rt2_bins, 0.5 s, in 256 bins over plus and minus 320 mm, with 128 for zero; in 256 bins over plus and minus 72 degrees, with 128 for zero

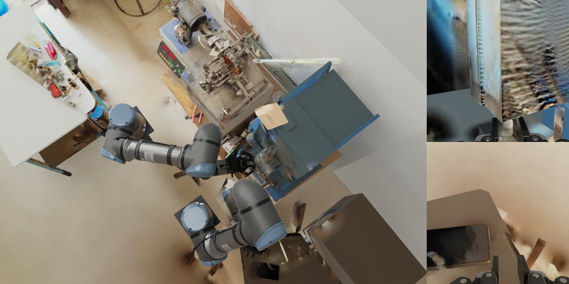R 105 -575 -101, -51 -42 -75, -62 79 -3, 24. L 409 -240 -7, 88 -46 -6, -46 -89 0, 23. Camera 42 -352 1831, 13 17 -98, 80 -59 0

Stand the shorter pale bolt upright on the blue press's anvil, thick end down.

0 128 128 128 128 128 128 186 105 140 128 128 128 128 188
